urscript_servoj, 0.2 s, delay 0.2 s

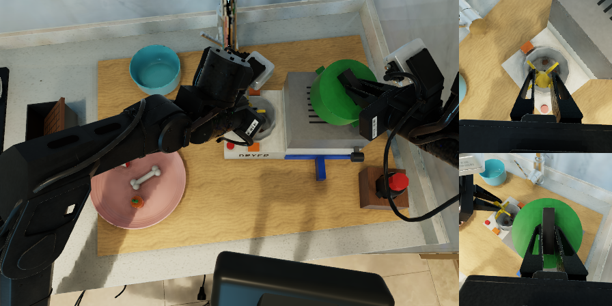R joints 23 94 -81 -2 12 -19, 481 -120 238, 64 57 -52, 67 -75 1, 14. L joints -37 114 -101 16 13 10, 475 46 137, 55 -35 -76, -56 -83 -1, 17. Camera 208 44 702, 30 4 -95, 13 -99 0
servoj([0.4094, 1.6463, -1.4169, -0.0432, 0.2091, -0.3319]) # right
rq_move(217) # right
servoj([-0.6531, 1.9860, -1.7627, 0.2728, 0.2185, 0.1719]) # left
rq_move(210) # left

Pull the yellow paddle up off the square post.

rq_move(255) # right
servoj([-0.5383, 1.8174, -1.4682, 0.1227, 0.1579, 0.1359]) # left
rq_move(255) # left
